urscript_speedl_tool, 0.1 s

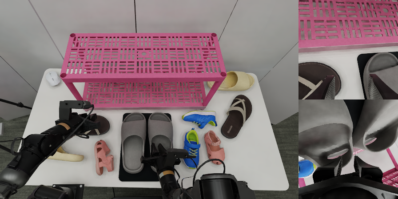R 41 784 188, -21 46 86, -92 -39 -2, 25. L -214 647 266, 28 70 65, 96 -25 -14, 32. Camera 866, 1 89 46, 100 -1 0

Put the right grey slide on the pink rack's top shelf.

speedl(in_tool([0.002, 0.001, 0.094, -0.05, 0.01, 0.00]), a=5) # right
rq_move(190) # right
speedl(in_tool([-0.004, 0.004, -0.002, -0.01, 0.00, -0.09]), a=5) # left
rq_move(174) # left
